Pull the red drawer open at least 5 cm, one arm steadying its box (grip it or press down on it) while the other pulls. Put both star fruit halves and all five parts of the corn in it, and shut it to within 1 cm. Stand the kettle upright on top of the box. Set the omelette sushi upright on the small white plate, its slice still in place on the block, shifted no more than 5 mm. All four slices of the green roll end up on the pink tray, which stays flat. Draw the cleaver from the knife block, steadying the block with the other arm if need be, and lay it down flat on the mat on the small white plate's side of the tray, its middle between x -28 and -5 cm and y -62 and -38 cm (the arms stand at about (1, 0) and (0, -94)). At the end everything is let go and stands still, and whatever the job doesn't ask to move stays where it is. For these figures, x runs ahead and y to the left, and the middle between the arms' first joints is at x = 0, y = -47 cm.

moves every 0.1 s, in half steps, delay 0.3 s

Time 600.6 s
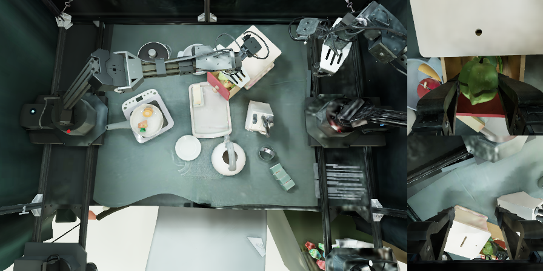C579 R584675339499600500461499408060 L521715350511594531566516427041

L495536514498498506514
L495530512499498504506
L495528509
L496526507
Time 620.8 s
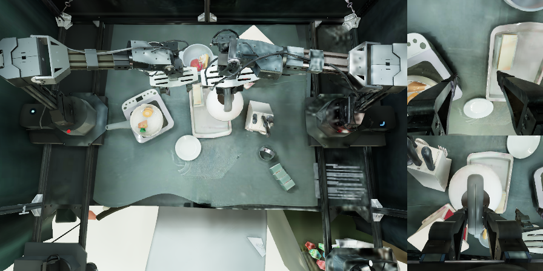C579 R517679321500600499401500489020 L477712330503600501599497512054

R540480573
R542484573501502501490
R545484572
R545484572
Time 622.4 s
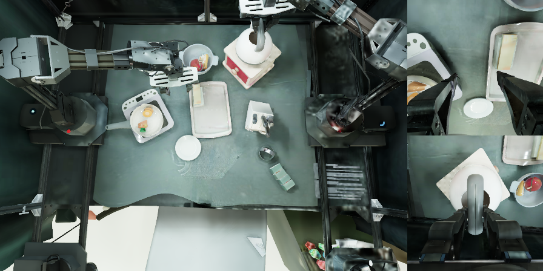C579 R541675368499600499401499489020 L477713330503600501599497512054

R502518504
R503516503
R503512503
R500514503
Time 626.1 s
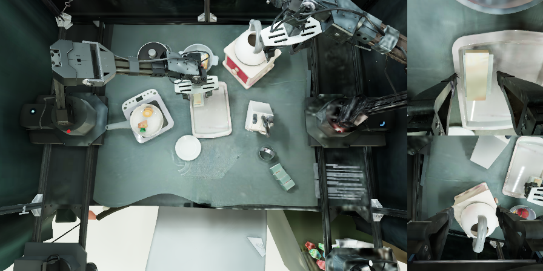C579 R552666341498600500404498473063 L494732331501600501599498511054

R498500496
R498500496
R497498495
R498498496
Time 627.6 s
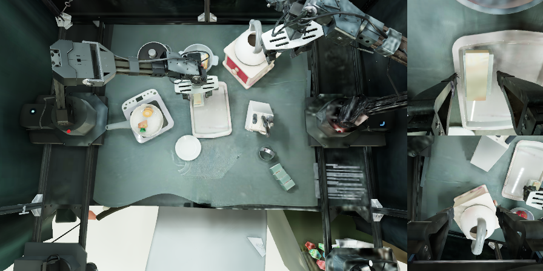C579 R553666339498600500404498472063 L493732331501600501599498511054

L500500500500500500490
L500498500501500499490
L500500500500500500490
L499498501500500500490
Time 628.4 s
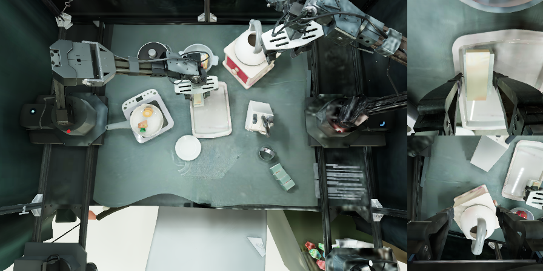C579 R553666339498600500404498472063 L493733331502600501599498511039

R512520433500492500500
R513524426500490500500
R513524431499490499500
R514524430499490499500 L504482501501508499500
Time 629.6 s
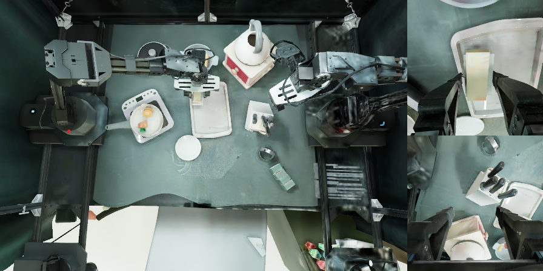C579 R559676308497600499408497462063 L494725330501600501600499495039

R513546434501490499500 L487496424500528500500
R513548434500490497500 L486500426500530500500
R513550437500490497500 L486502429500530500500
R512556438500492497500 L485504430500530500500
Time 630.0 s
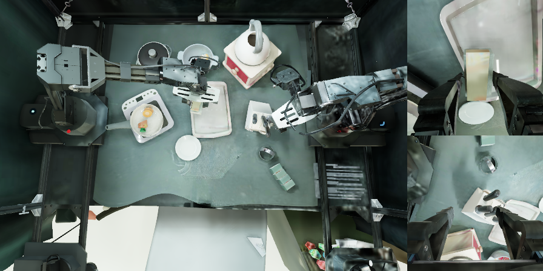C579 R561683293497600498410497457063 L493722318502600501597499476039

R512562438501490496500 L483504429500530500500
R512562441501490496500 L483504429500530500500
R511564443501490496500 L485504430499528499500
R512566444503492497500 L486502429499528499500
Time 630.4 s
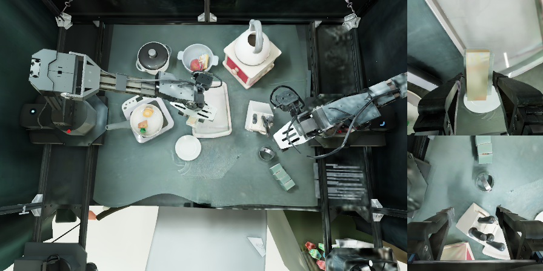C579 R563691282497600497412496452063 L490722305502600501591499458039

R514566445503492497500 L486502429500528500500
R514566445503490497500 L485504433500528500500
R511562448503490497500 L485506439500526500500
R510554455503492497500 L487504451500520500500
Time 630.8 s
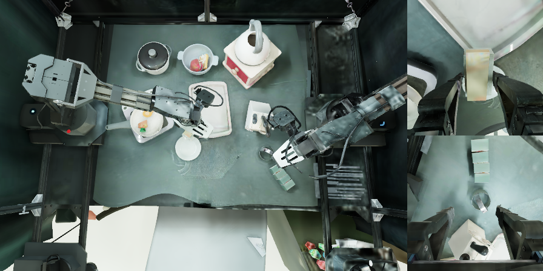C579 R565700273497600497414496449063 L488722295502600500583498445039

R511546467503494497500 L491502462500516500500
R507538474503496497500 L495502479500510500500
R507532480 L498502490
R508530485503496497500 L498502496
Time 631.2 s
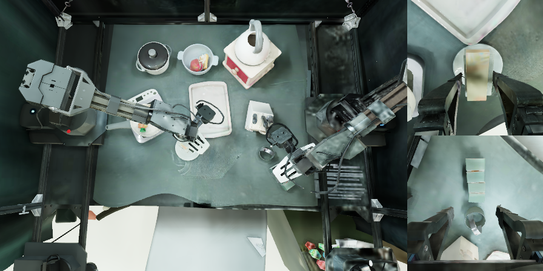C579 R566709264498600497417496445063 L486723285502600500575498434039

R506526487503496497500
R506522490
R506520490
R506520490503498497500
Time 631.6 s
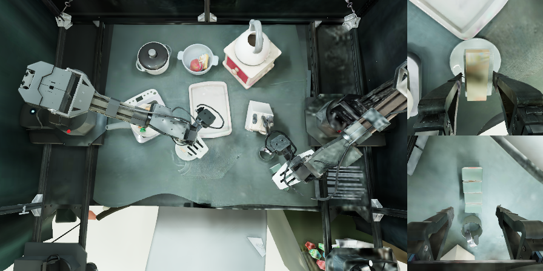C579 R567713260498600497418496443063 L485723283502600500573498431039

R506520490
R504516493
R503512497
R503508500
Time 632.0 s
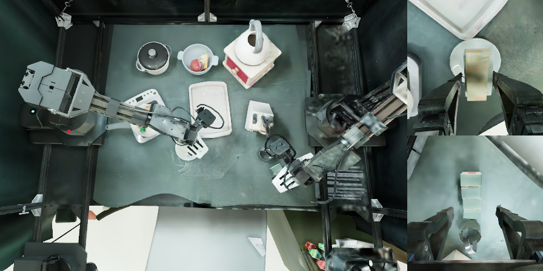C579 R568716258498600497418497442063 L485723283502600500573498431039

R501506501
R501506501
R501506501
R503506500
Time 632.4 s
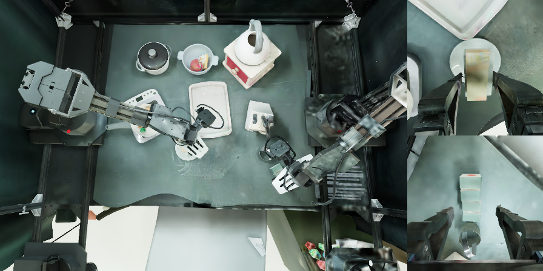C579 R568717257498600497419497442063 L485723283502600500572498431039

hold
hold
hold
hold
L497514500
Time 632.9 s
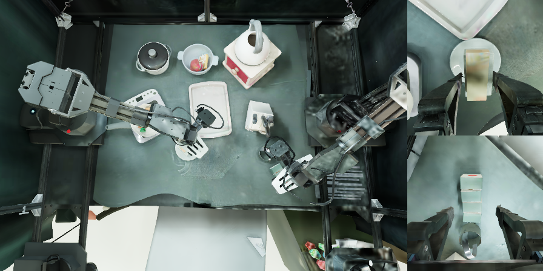C579 R568718257499600498419498442063 L485723283502600500572498431039

L496524502
L496524502
L497524500
L497528500
L496530502
L496528502
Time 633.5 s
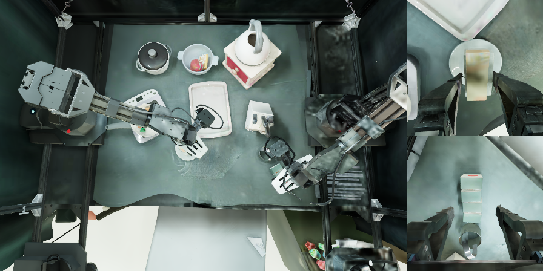C579 R568718257499600498419498442063 L485725283503600500572497431039

L496528502
L496528502
L497524500
L497518500500500503516
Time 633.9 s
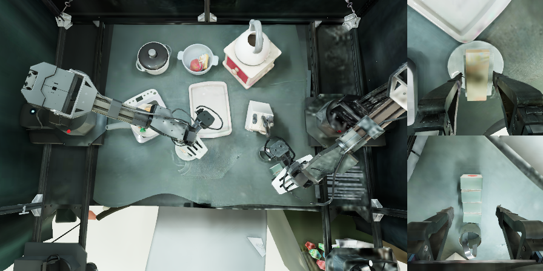C579 R568718257499600498419498442063 L485727283504600500572497431039

L496514502500500503516
L496512502500500503510
L496512499
L496512502
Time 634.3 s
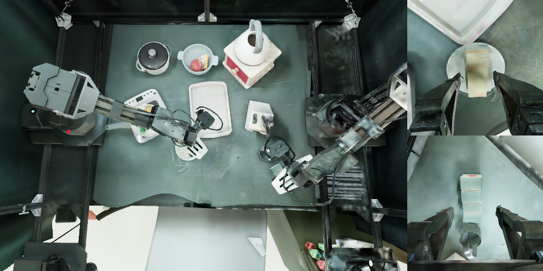C579 R568718257499600498419498442063 L485729283504600499572497431048

L496510502
L499506501
hold
hold
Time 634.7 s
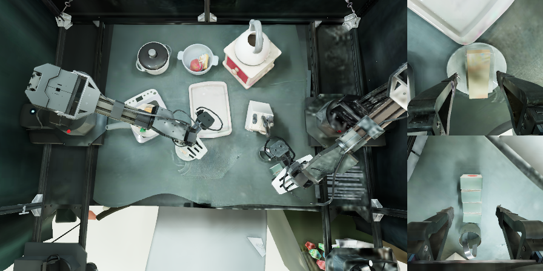C579 R568718257499600498419498442063 L485730283503600499572498431053

hold
hold
R502518504 L500482500
R503536508 L501462499
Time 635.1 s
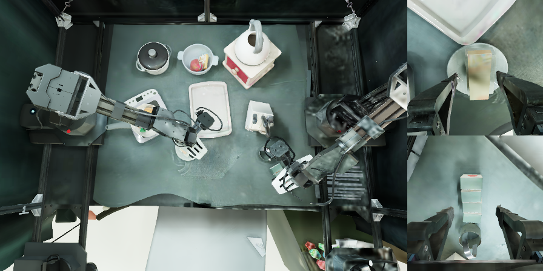C579 R568718257499600498419498442063 L484731283502600500572498431053

R503546508 L503444500
R502544507 L510430498
R500538506 L510432498
R502528504 L510446498
R500524506 L511450497
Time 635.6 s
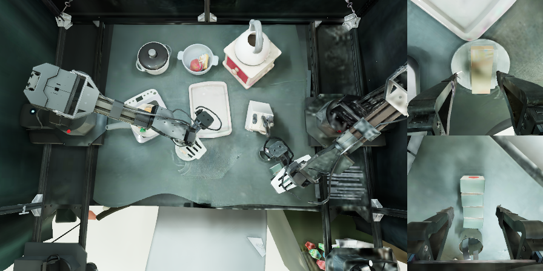C579 R569723257499600498419498442063 L483728283500600500572500431053

R500524506 L510456498
R500520506 L510458498
R500518506 L510460498
R500518506 L510462498
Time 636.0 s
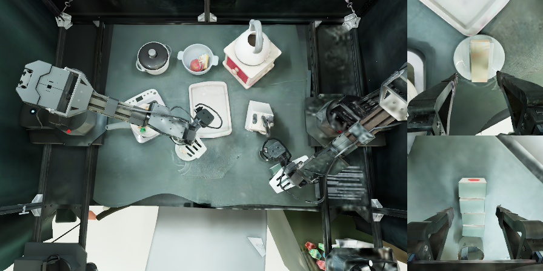C579 R569728257499600498419498442063 L483721283500600500572500431053

R499518504 L510462498
R500518506 L510462498
R500512506 L510468498
R500506506 L510472498
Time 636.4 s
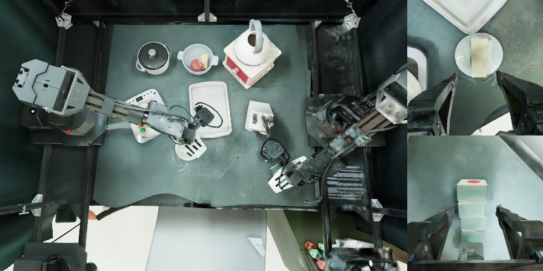C579 R569731257499600498419498442063 L483718283500600500572500431053

R500502506 L508478500
R500502506 L508480500
R499502504 L510478498
R499502504 L506484500
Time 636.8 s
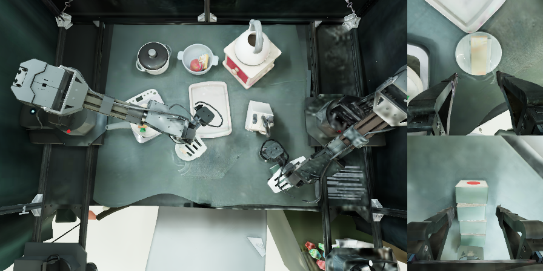C579 R569732257499600498419498442063 L483716283500600500572500431053

R499502504 L503490500
R502502504 L503496500
hold
hold
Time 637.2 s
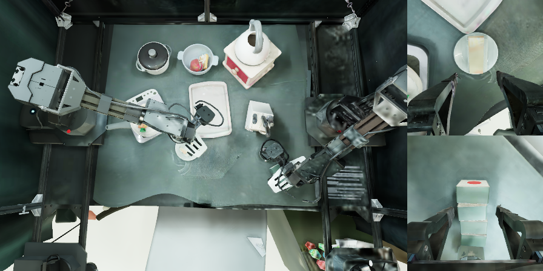C579 R569733258499600498419498442063 L484714283502600500572498431053

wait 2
R500500500501498501494
R500500500501498501494
R500500500500500500489
R500498497500500500489
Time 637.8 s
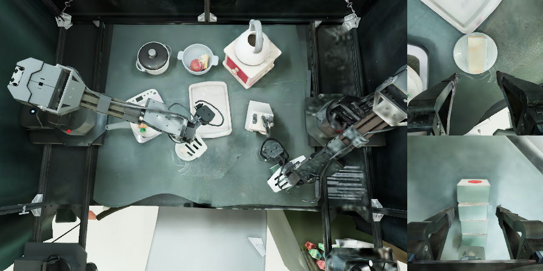C579 R569733258499600498419498442062 L484713283502600500572498431053

R501498499500500500489
R501500499500500500489
R500500500500500500489
R500500500500500500489
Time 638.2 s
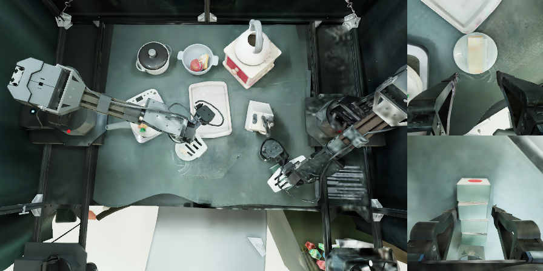C579 R569733258499600499419498442048 L484713283502600500572498431053

R500500500500500500489
R500498497500500500494
R500500500500500500494
R499472499500502500494 L492488503510512495494
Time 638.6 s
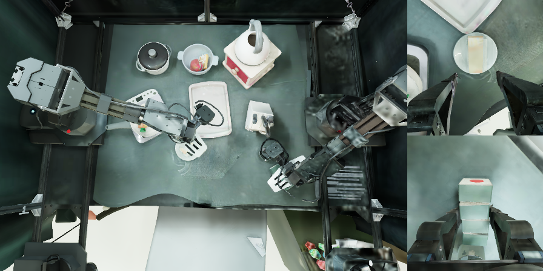C579 R569733258499600499419498442039 L484713283502600500572498431053

R499444499500506500504 L483478507519524490494
R496418496497508503500 L478472504522528487489
R491408495497510503500 L476474500519528488489
R490408494496510502500 L478480504518526489490
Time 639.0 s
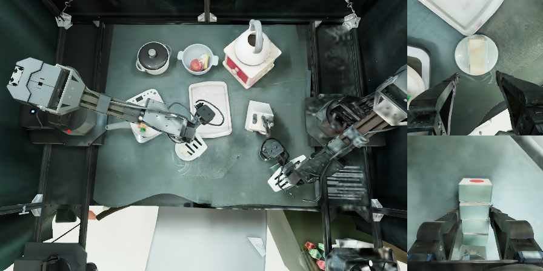C579 R569731259500600500418500442039 L484713284504600503570499429050

R470416497496512502500 L479482505519526490495
R448426502497514503500 L478480504519526490500
R432432507497516503500 L478482504519526490500
R424452510497512503500 L478482504519526490500
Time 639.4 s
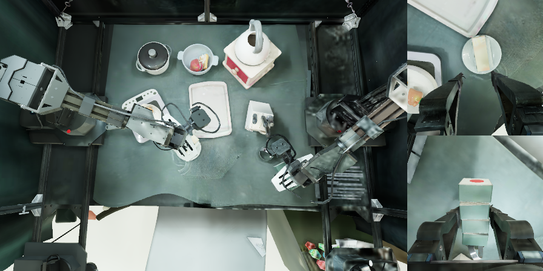C579 R569718259500600500415500447039 L481708285513598513559503419037

R416470511497510503500 L479482505519524490500
R410484514499510501500 L479484505519524490500
R437490508499508501500 L485492502512518495500
R437490508499508501500 L483492504512518495500
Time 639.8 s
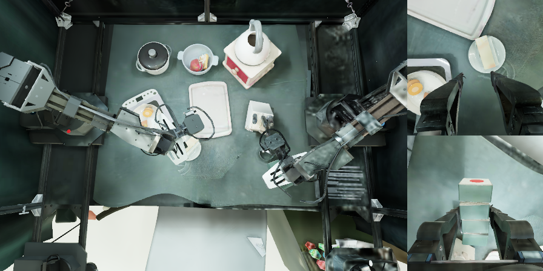C579 R558708260499600499411499454039 L478704286522595521547509412036

R427490510499508501500 L483490507515520492500
R412488515499510501500 L482484505518524492500
R436490512497508503500 L484492499512518495500
R436490518497508503500 L486496504515518495500
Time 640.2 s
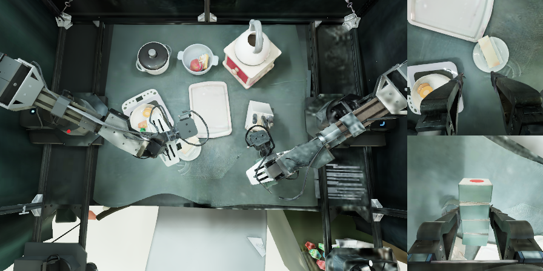C579 R547708262500600499409499458039 L476701287529592526539514409036

R429492523499508504500 L489496503517520493500
R417492530500510503500 L487496502518524492500
R438492525499508501500 L490498499514520494500
R442494534500508503500 L493500502515518495500
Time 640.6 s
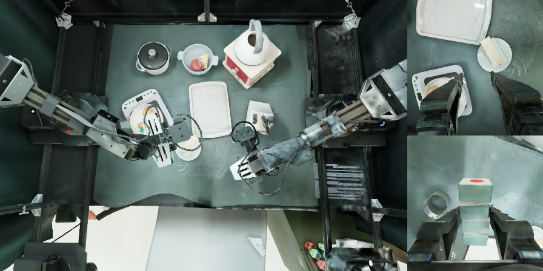C579 R534708265499600499407499463039 L475698288537588530529520406036

R439496542499508504500 L493502502517522493500
R431500554499510504500 L493502502518524492500
R447496544499508504500 L493504499515518495500
R455498548499508504500 L494502500515518495500
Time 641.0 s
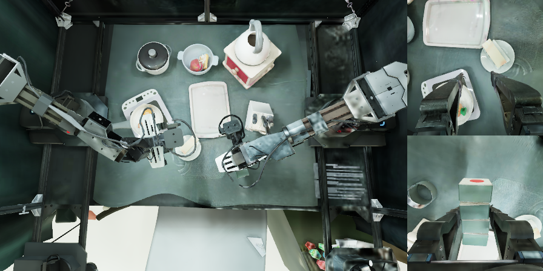C579 R526709269500600499405500468039 L474696288544584532521526406036

R456502555499508504500 L493504502517520493500
R449504570499512504500 L492504503518524492500
R461500553499510504500 L494504500514518494500
R468502554499508504500 L494506500515516495500
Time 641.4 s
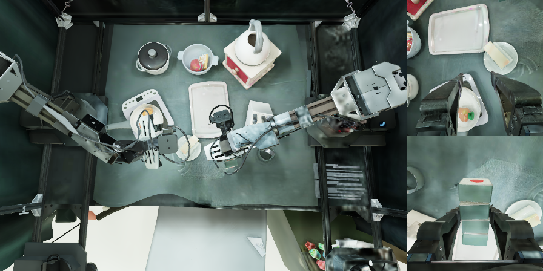C579 R518711278500600500404500473039 L473695288551579534512533406036

R468504560499506504500 L494506500517520493500
R465508576499508504500 L493504499518522492500
R471502560499508504500 L493504499512516495500
R474502560499508504500 L494504500515516495500
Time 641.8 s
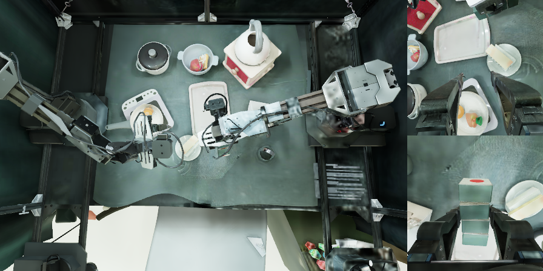C579 R513713287500600500402500478039 L473695288559573534504540408036

R472504561499508504500 L494504500517520493500
R469510577499510504500 L493504499519524490500
R474500560500508506500 L493508499514516494500
R474504560500508506500 L493506499517520493500
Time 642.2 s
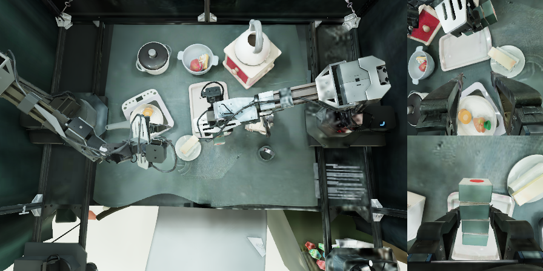C579 R510717298500600499402500482039 L473694288566567534497547412036

R472510558500506506500 L492504500521526492500
R475508552500506506500 L492506500518522492500
R479512545500506506500 L493506499521526492500
R479518532 L494504500525530490500
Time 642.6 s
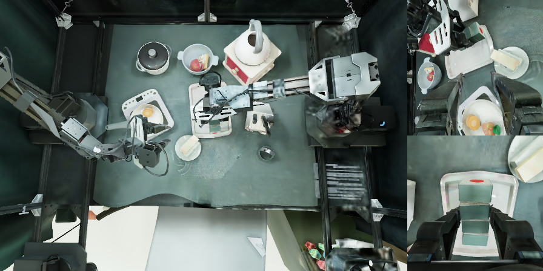C579 R507720308500600499401500487039 L473693288573560531490555417036

R484510518 L493506499518522492500
R487508515 L493510499510510498500
R491512510 L494512498504504501500
R492514509 L496512499
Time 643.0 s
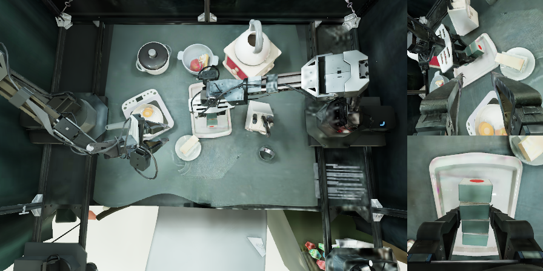C579 R505725315500600499400500490039 L472691289582552526482565426036

R495508509 L494514500
R498506509 L494514500
R498506509 L496512502
R498510509 L499508501
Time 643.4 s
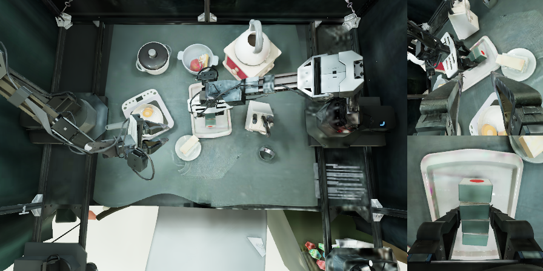C579 R504728315499600499400499490039 L472691288583550525481567428036

R499510507 L499506499
R498508509 L499504499
R498504509
R498498509501500501517
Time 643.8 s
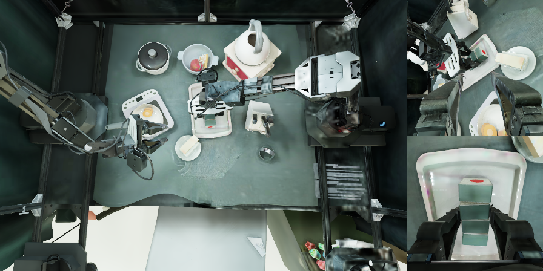C579 R504731315499600499400499490039 L472692289583550525480567429036

R498496509501500501517
R499494507500500500512
R496492507
R495492506
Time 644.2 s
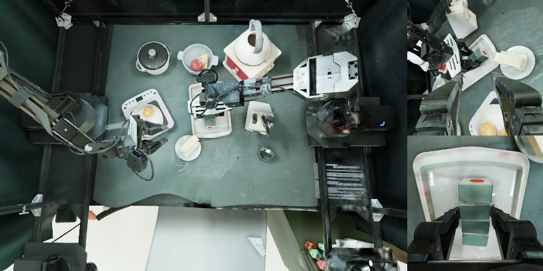C579 R504733315499600500400499490049 L471693288583550525480567429036

R495490506
R493492505
R496492502
R496494502
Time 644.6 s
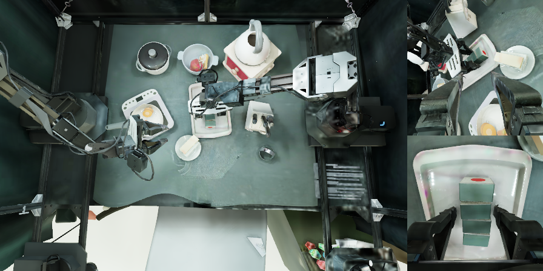C579 R504733316499600500400499490055 L471693288583551525480567429036

R499494499
R497494500
R499496499
hold
R499496501
hold
R499496501
R499496499
hold
R497496500
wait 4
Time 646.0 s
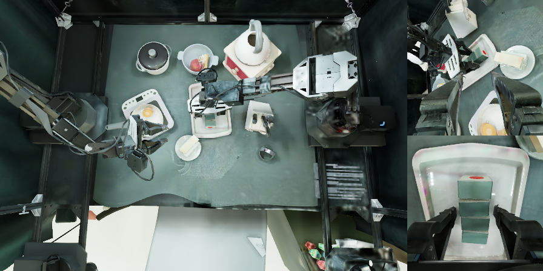C579 R504732316499600499400499490055 L471693288583551525480567429036

R501474501
R501446501
R501424501
R506418500
R508422500
R518424500495508503500
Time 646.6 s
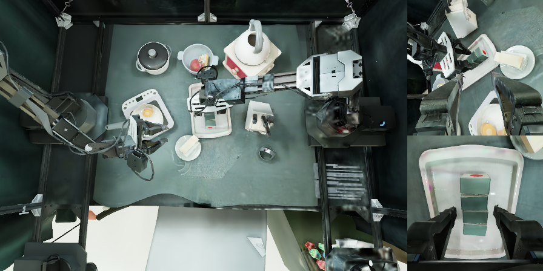C579 R504726316499600499400499490055 L471693288583551525480567429036

R528426501489516506500
R527448503490516505500
R540458503485522505494
R552460501481528507494
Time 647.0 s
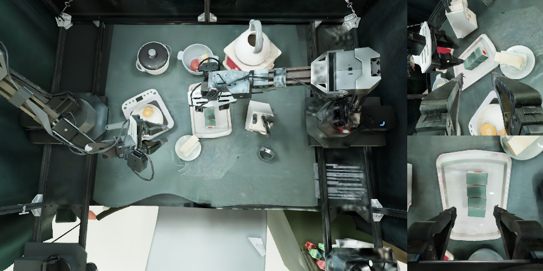C579 R505712316496600498400496492055 L471693288583551525480567429036

R544470502485522505489
R547472502485522505489 L520500505
R556470497483524504489 L543500509
R554468500483524504489 L547500513
